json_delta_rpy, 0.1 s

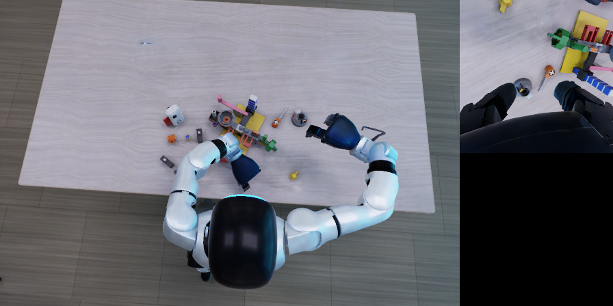R 280 -228 190, 19 34 -92, 22 90 37, 44, tips -19 63 129, -18 115 127, -51 51 53. L 170 -2 10, -7 6 -100, -88 -48 3, 22, tips 2 68 126, 3 96 131, 43 43 56. Camera 31 27 996, 23 1 -97, 3 -100 0

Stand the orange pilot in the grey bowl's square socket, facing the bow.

{"right": {"grip": 0.51}, "left": {"rotation": {"roll": -0.2, "pitch": 0.0, "yaw": 0.1}, "grip": 0.26}}
